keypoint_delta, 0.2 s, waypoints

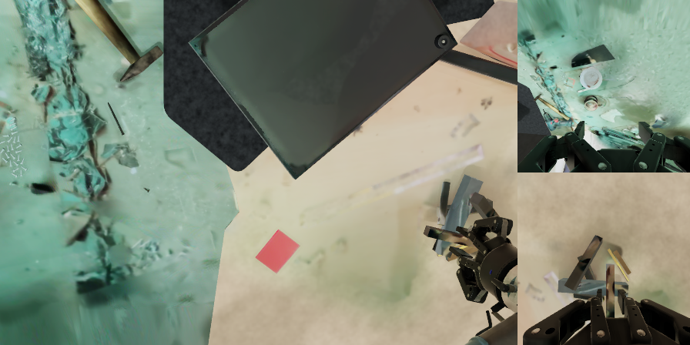R 507 898 -355, 0 100 0, -28 0 -96, 30. L -456 560 -276, 3 88 47, -100 0 6, 88. Camera 974, 19 95 -24, 98 -19 0

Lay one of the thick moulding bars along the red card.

R501513498502500505500500497
